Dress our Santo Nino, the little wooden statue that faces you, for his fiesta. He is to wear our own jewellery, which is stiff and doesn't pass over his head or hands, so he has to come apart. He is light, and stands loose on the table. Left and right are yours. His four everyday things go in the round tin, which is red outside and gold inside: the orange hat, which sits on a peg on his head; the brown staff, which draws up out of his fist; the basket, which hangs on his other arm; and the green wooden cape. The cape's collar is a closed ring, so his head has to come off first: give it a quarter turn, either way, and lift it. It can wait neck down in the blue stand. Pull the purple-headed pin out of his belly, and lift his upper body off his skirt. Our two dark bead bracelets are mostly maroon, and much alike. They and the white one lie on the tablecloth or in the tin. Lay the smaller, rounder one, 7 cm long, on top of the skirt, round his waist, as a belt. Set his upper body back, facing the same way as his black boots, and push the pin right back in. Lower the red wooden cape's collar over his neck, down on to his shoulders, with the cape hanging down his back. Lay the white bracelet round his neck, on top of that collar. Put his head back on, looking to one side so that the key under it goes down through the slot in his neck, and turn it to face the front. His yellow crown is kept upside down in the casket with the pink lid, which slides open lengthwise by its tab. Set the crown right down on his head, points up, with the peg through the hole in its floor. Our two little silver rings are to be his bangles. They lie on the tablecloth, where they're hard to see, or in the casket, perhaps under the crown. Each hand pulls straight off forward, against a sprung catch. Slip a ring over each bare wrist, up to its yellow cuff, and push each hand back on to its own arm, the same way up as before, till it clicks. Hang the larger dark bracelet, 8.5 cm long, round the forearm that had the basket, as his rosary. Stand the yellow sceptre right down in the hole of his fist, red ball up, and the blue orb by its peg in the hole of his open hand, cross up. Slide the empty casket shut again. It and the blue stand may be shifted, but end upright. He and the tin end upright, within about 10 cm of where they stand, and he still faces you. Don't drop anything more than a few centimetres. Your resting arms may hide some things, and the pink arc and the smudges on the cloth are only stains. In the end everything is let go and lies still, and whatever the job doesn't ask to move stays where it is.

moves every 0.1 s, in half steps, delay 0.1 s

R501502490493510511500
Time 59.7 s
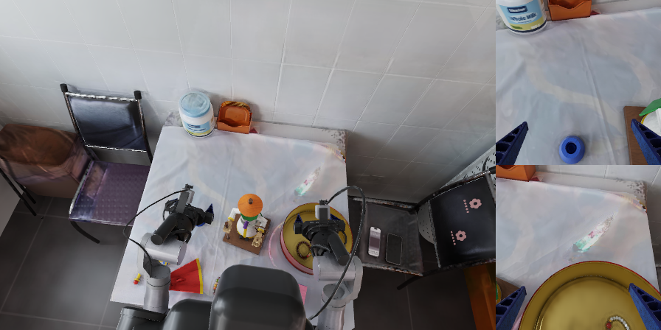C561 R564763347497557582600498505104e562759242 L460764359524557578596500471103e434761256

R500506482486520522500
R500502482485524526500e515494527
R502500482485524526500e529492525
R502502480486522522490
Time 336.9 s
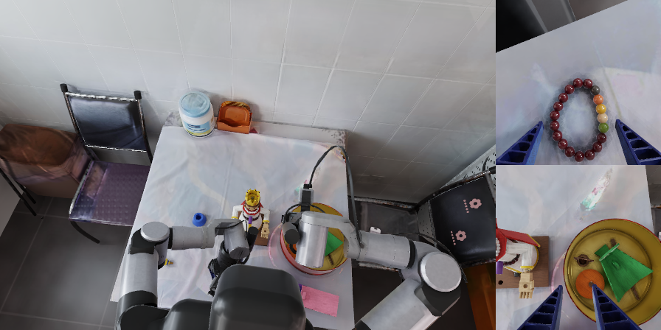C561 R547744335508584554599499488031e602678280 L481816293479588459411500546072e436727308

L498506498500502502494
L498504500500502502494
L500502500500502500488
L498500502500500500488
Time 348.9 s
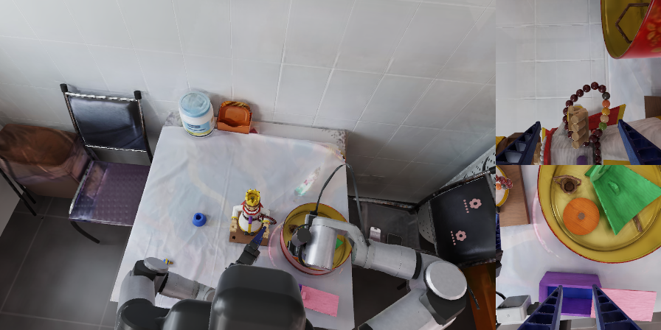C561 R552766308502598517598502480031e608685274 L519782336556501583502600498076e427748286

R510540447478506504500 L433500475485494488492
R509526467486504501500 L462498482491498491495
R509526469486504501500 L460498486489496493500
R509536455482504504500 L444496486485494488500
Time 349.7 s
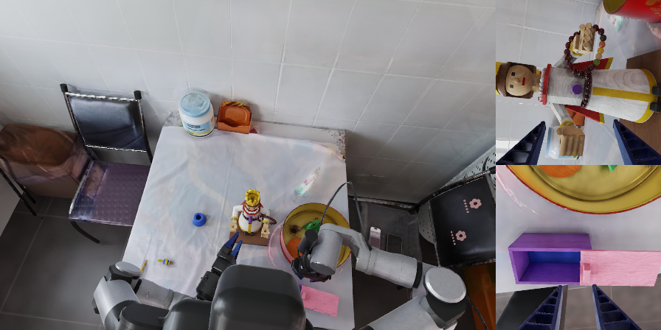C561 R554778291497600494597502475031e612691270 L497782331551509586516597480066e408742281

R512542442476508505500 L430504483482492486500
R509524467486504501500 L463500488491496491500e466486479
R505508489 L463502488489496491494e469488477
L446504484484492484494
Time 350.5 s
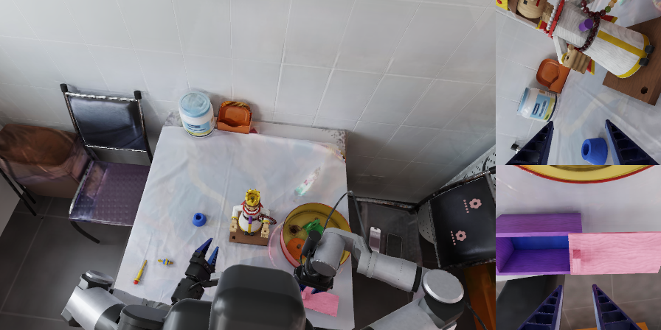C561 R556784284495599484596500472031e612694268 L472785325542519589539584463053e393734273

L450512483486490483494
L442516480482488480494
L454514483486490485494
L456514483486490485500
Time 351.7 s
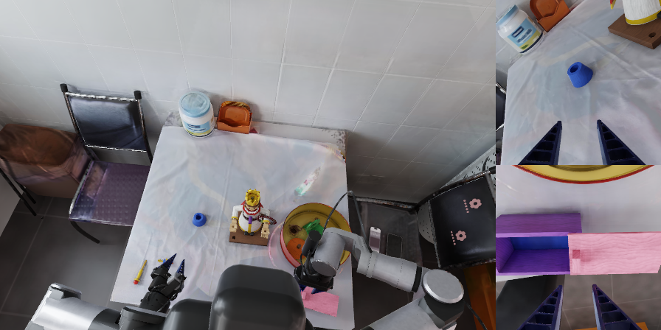C561 R556784284495599484596500472031e612694268 L439794314529534589576549457036e380718263

L451520473484492486500
L443520470484490484500
L443520470485492488500
L445520470484492486494
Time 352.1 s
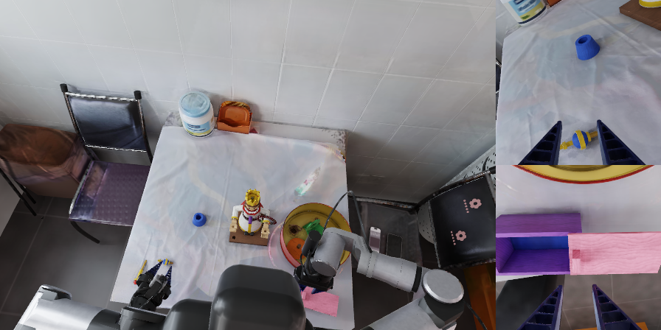C561 R556784284495599484596500472031e612694268 L428798309527540587583535457036e377712261

L442520468484490484494e490474479
L440522466484492486500e490476477
L440520468487492487500
L438520468485492488500
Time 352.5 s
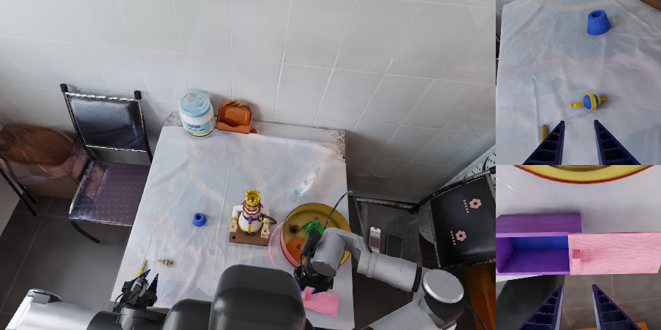C561 R556784284495599484596500472031e612694268 L416801303526546585590520461031e376707258

L444520468484492486500
L463514478491496493500
L472512481491498495500
L472512481491496491500
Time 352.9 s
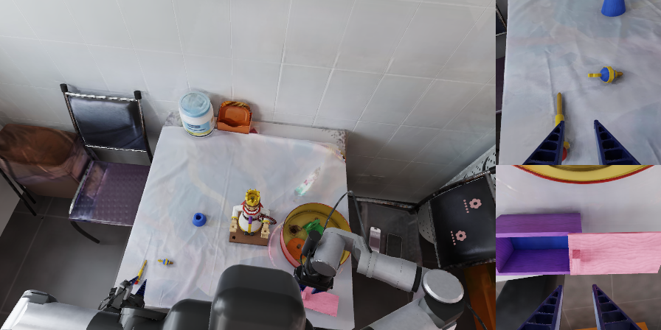C561 R556784284495599484596500472031e612694268 L407804298527551582593509464031e375704257

L470510481493496495500
L476508482493498495500
L482508486495498494500
L485506490496500498500
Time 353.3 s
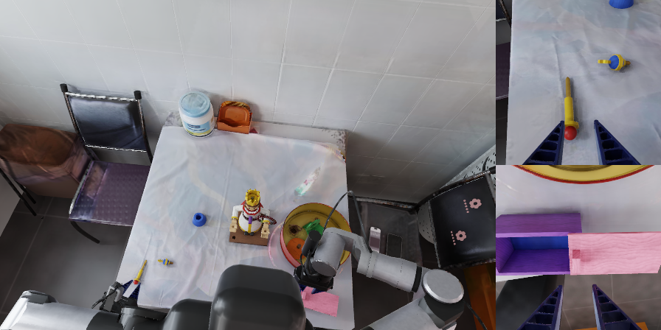C561 R556784284495599484596500472031e612694268 L402806295526553581594504466031e375703257

L491506491496500496500e499496490
L491504491e499496488
L489504493498498498500
L489504493496498496500
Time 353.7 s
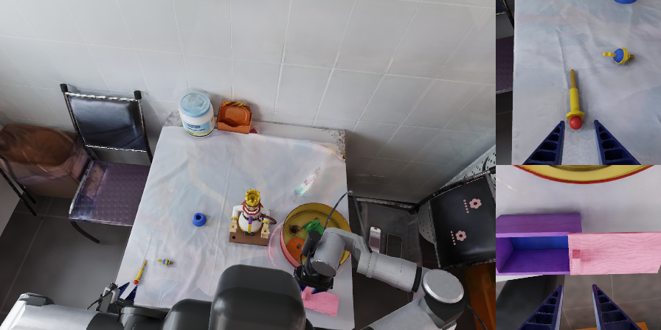C561 R556784284495599484596500472031e612694268 L400807294527554580594502467031e374703255

L491504495
L495504494
L500502496
L502502496
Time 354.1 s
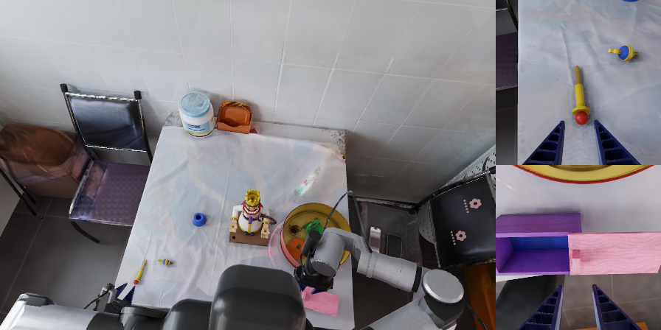C561 R556784284495599484596500472031e612694268 L398807293527555579595501468031e374703255

L504502496
L504502496
L502502498
L502502498
L504502498
L504502498
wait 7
R500522496502502500506
R497540492502502502506
R497540488
R497532492500500500491
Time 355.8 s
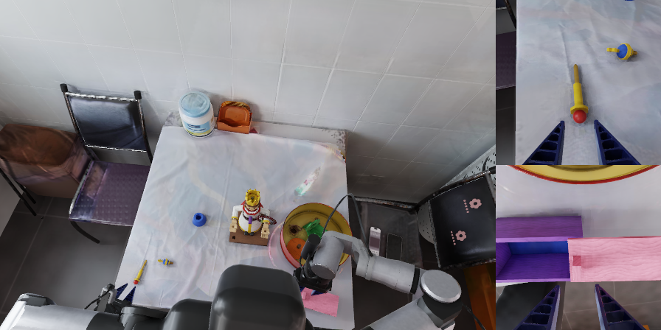C561 R555790283494599485596501471037e612696268 L398807293527555579595500467031e374703255

R499526494500500500491
R499522494500500500495
R500520498
R498512498
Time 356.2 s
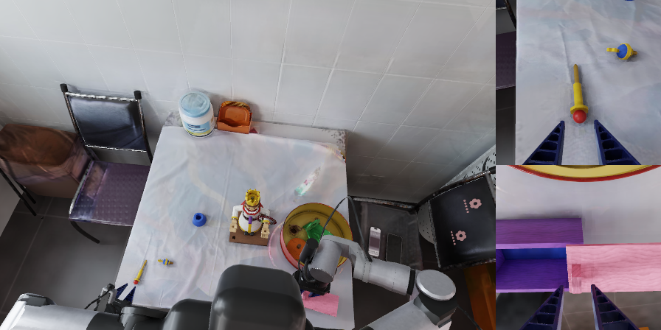C561 R555794282494599485596501472029e612699268 L398807293527555579595500467031e374703255

R500510498
R500510498
R500512498
R500512500
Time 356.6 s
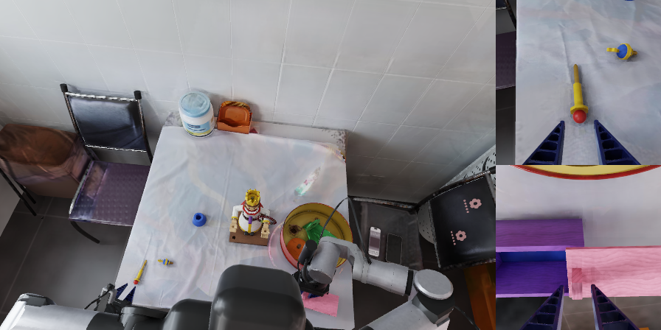C561 R555796281494599485596501472029e612700268 L398807293527555579595500467031e374703255

R500514498
R500508498500500500471
R500502498500500500471
R500500500500500500486
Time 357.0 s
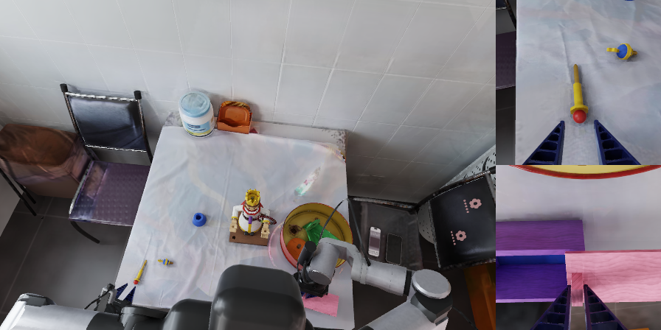C561 R555798281494599485596501472010e611701268 L398807293527555579595500467031e374703255

R500500502500500500491
R500500502500500500491
R500502500500502500491
hold
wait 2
